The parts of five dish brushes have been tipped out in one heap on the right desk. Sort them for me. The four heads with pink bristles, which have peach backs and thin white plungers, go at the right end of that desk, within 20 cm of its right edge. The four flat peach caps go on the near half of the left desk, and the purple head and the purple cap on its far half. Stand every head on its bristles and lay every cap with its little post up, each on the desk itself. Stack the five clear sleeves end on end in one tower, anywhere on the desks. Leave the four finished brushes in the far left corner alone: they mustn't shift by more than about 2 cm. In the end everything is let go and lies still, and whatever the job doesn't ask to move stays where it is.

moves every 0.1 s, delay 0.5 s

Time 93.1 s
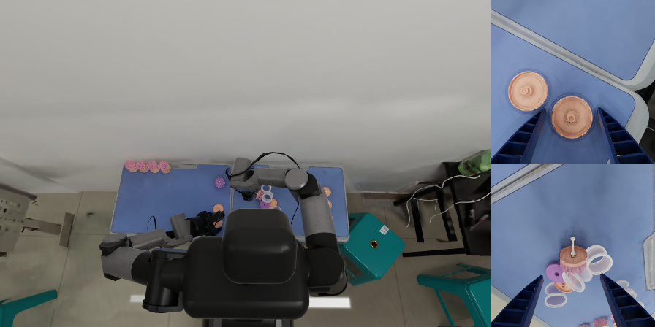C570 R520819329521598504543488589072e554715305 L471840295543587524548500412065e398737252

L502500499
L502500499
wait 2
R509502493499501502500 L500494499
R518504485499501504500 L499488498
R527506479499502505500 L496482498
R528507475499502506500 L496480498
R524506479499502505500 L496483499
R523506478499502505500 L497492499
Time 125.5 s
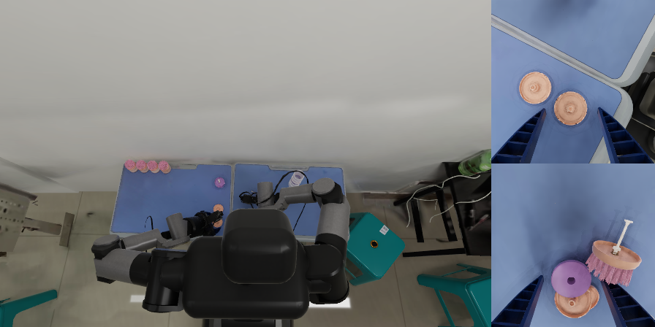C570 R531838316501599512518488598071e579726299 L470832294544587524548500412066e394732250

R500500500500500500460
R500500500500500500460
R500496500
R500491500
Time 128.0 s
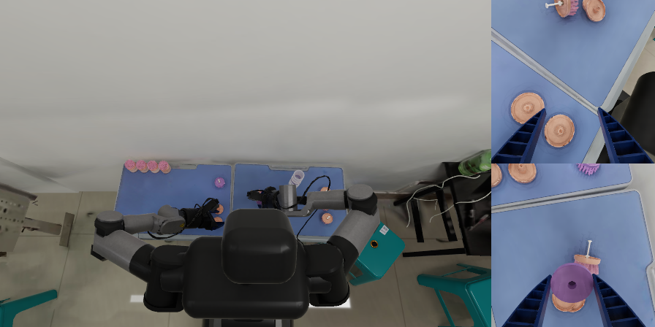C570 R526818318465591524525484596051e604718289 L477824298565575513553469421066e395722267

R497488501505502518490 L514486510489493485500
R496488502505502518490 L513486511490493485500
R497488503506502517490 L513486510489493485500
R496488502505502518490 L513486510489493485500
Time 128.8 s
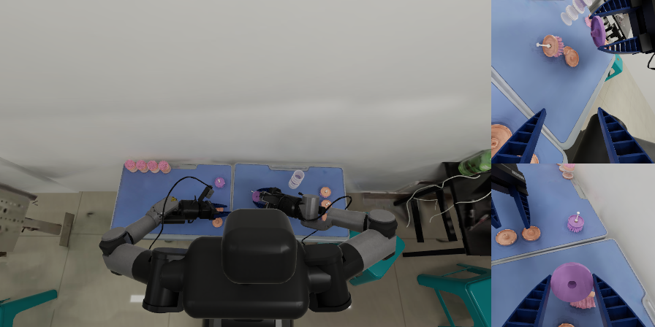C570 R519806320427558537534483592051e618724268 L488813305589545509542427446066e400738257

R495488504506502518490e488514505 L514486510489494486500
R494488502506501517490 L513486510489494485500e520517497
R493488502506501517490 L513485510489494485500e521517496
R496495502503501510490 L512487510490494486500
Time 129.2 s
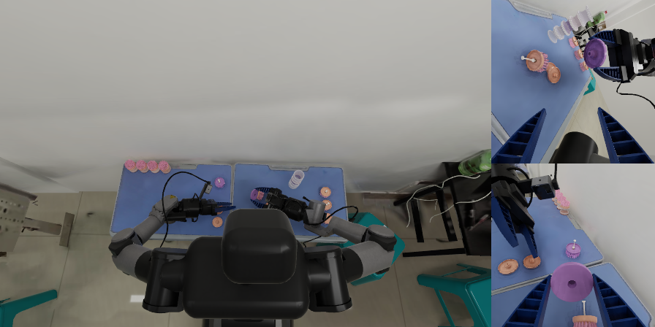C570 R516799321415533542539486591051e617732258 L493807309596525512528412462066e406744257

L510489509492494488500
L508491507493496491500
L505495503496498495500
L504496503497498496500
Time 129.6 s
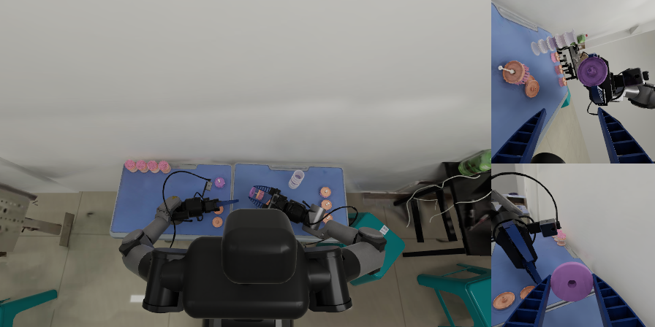C570 R513793322411505545545490589051e611739257 L498801314598506518510403479066e413750257

L504495504496498495500
L504495503496498495500
L504495503497498496500
L504496503497498496500
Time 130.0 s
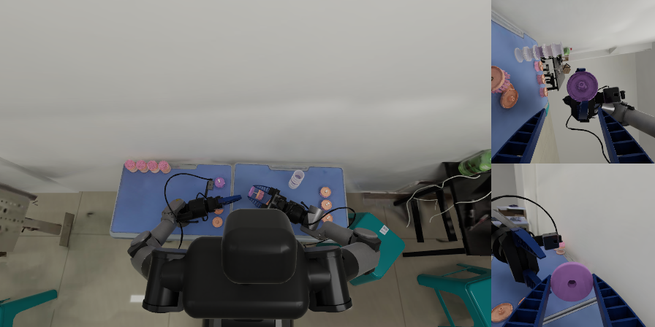C570 R512792322411499546546491588051e608742257 L502797316597494524496401489066e419755257

L504496503497498496500
Re501497504 L503496502497498496500
Re501497505 L502497501498499497500
hold
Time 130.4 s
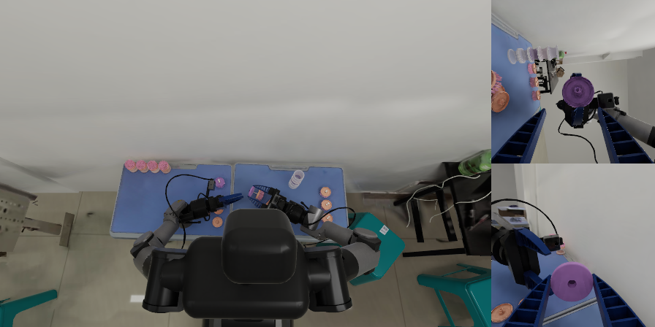C570 R512792322411499546546491588051e608742257 L503795318596489527490401494066e421756256

hold
hold
hold
hold
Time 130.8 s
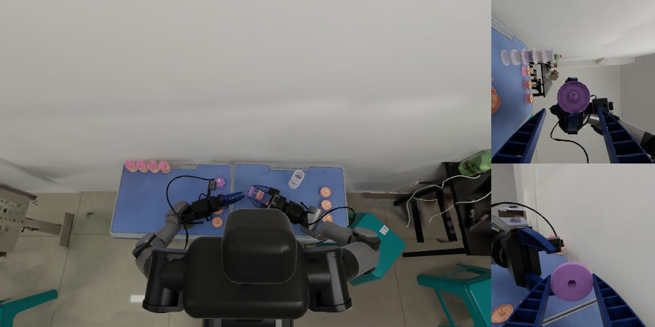C570 R512792322411499546546492588051e608742258 L504794319594485530485401497066e423757256

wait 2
L508498503
L514497505500499500500
L516496504500498499500
L512498502
L509499501
L507499502
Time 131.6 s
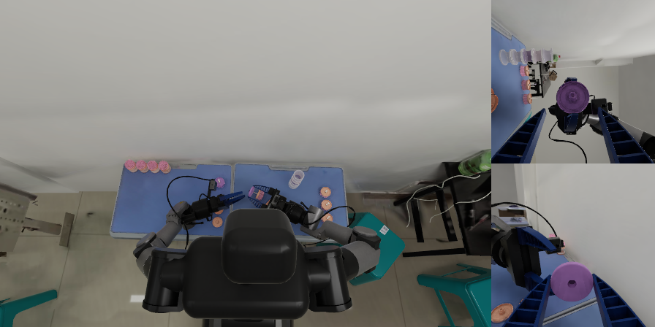C570 R512792322411499546546491588051e609741259 L505793319594485530485401498066e423757256

L507499501
L507499501
L507500500
L506500500
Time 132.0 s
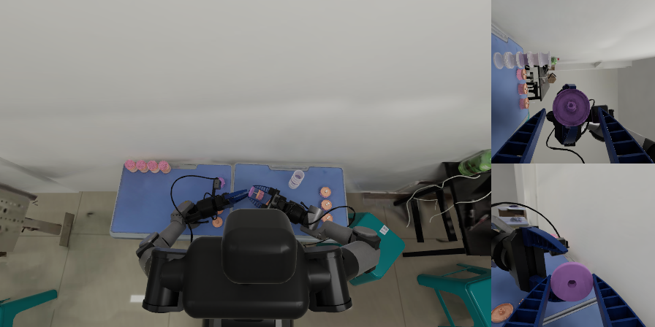C570 R512792322411499546546491588051e609741259 L510792321593484532484401498066e425758256

L506500500
L505500500
L503501499500501501460
L502501498500501500460
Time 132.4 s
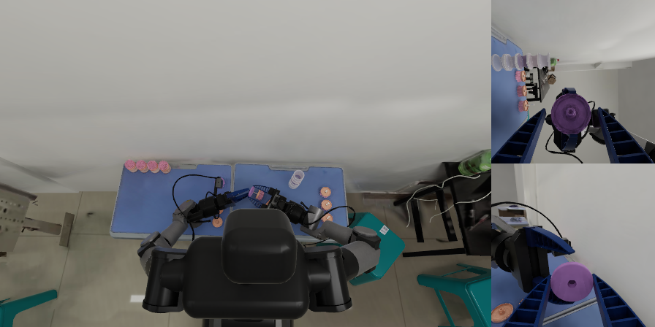C570 R512792322411499546546491588050e609741259 L512792322593484532483401498066e427758257

L501500498500500500460
L501500498500500500460
L500500498500500500460
L500500498500501500460
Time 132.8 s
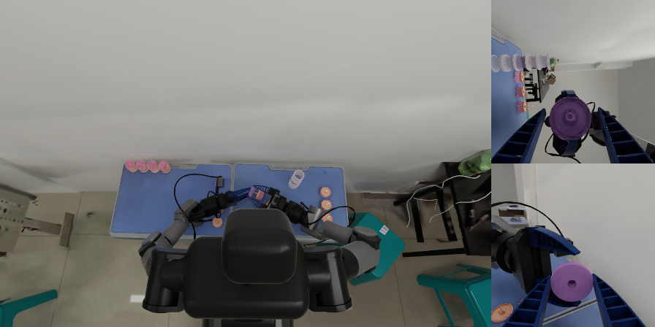C570 R512792322411499546546491588050e609741259 L514791323593484532484401498059e427758257

hold
hold
hold
hold
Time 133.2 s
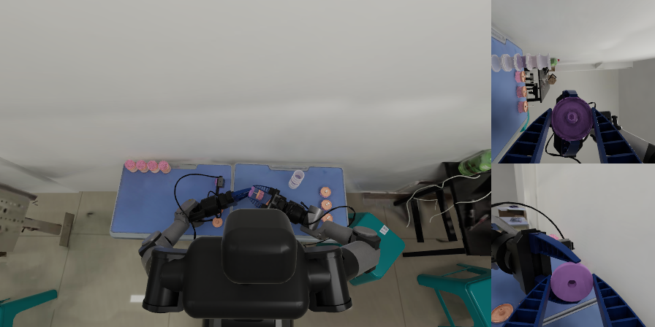C570 R512792322411499546546491588050e609741259 L514792323593484532484401498050e427758257

hold
hold
R500500500500500500517
R501500500500500500517
R501500500500500500514
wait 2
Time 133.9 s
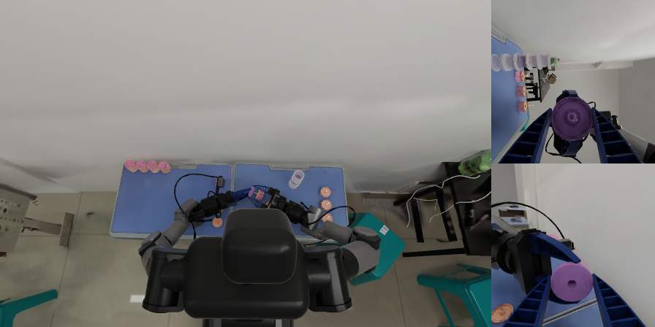C570 R512792322411499546546491589050e609741259 L514792323593484532484401498050e427758257

hold
hold
R508499495 L491503501502500503490
R516500491 L482506501504500505490
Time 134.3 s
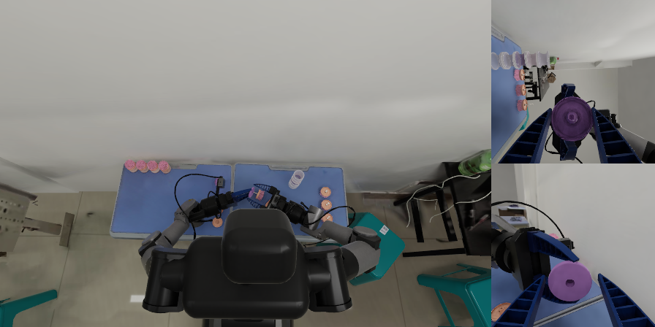C570 R512792322411500546546491589066e609741258 L514791322594484531484401498050e427758257

R525501485 L478511505507500510490
R529501482 L479513508509501513490
R521501487 L486508508507501510490
R508501495 L486507509507501511490
L482511510510501514490
L477514512511501516490
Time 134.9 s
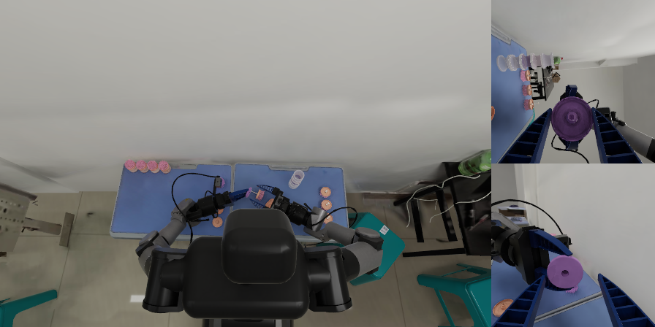C570 R517792320411499546546491588066e611740257 L510793322595488530490401494050e424757257

L478513511510501516490
L478513511511502516490
L479514511511502516490
L479513511511502516490
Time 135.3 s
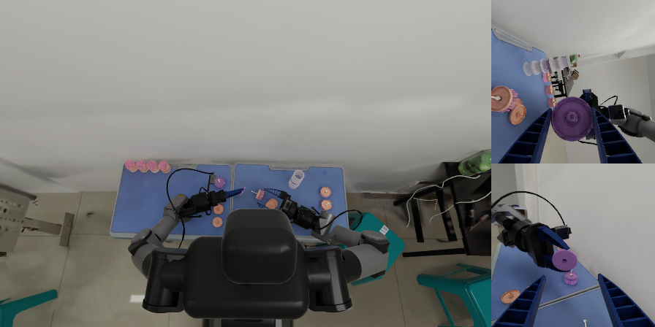C570 R524792317411499546546491588066e614737255 L503798325596502529507402483050e418753259

L479513510511502516490
L478513511510501516490
L478513511510502516490
L478513511511502517490
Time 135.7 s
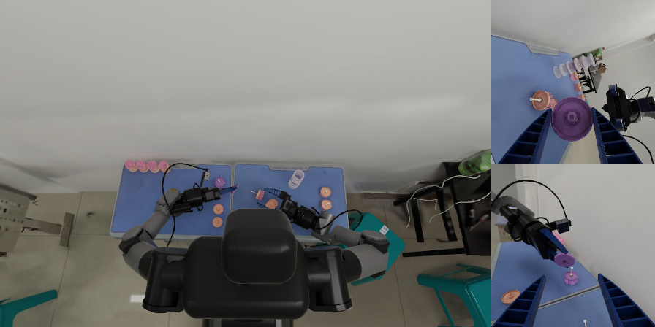C570 R524792317411499546546491588066e614737255 L493804330593521529530410469050e412748261

L479514511511502516490e493493499
L479514510510502516490e494494499
L478513512510501516490
L478513511511501516490
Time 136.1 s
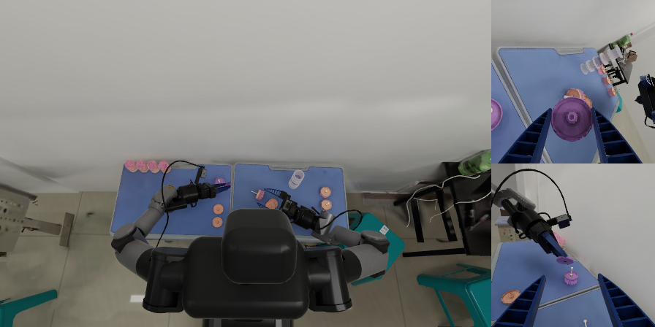C570 R524792317411499546546491589066e614737255 L484810334587539531550425456050e407743262

L479513510511502516490
L479513510510502516490
L478513511510502516490
L481512509510502516490
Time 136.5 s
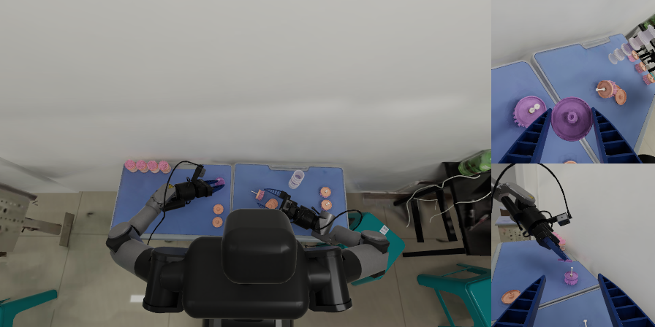C570 R524792317411499546546491589066e614737255 L474816339576554536565447445050e404739263

L484511507510502516490
L486513506509502513490
L484517507507503511490
L489521504503501506490
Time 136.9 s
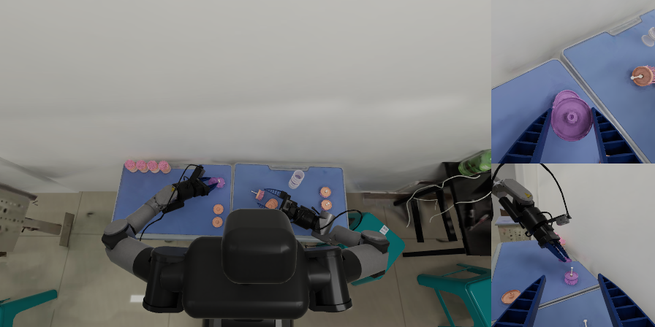C570 R524792317411499546546491589066e614737255 L465821344562565544573473438050e401735265

L497520501
L500518499
L498515500
L499511501
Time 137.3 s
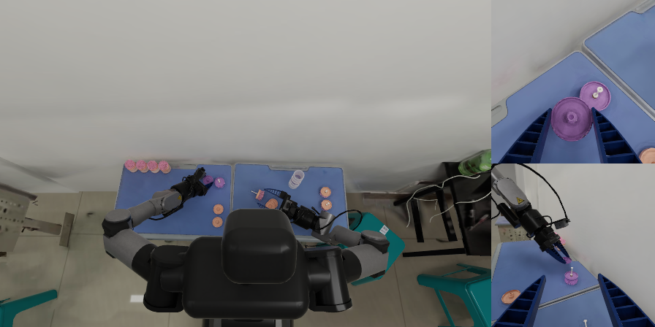C570 R524792317411499546546491589066e614737255 L458827347548570552576497435050e401730271

L499509500
L499505500
L500505500
L500505500
